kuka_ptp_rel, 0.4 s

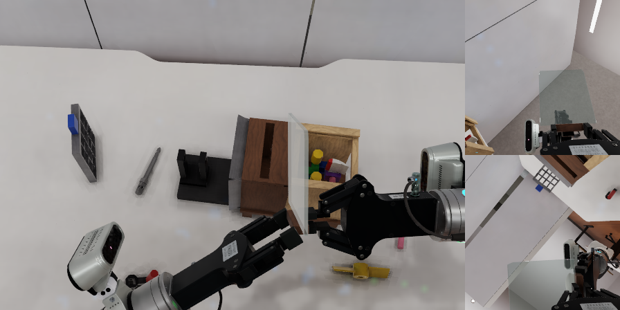R joints 28 101 -101 -49 -48 -94 -151, 275 -23 275, -11 99 2, -73 -7 -68, 10. L joints -10 -102 158 60 -24 75 -55, 265 3 270, 46 -83 32, -67 -8 73, 46. Camera 94 51 776, 46 2 -89, 4 -100 0

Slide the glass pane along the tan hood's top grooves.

R: PTP_REL {A1 0.10, A2 -2.28, A3 0.11, A4 -2.13, A5 -1.23, A6 1.08, A7 0.93}
R: GRIP(0.0)
L: PTP_REL {A1 0.69, A2 0.36, A3 0.50, A4 -1.87, A5 0.38, A6 2.61, A7 -0.49}
L: GRIP(58.7)
